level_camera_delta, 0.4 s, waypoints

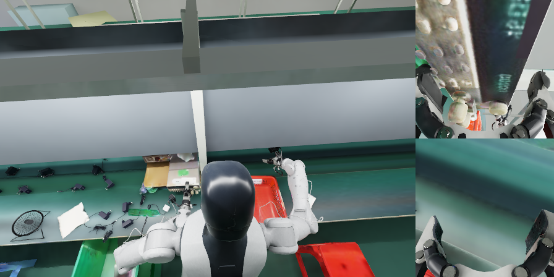R 445 1100 673, -36 60 72, 90 2 43, 120. L -164 1111 453, 5 7 100, 0 -100 7, 116. Camera 1258, -2 79 62, 100 3 0

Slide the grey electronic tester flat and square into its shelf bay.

L515499489498500500499
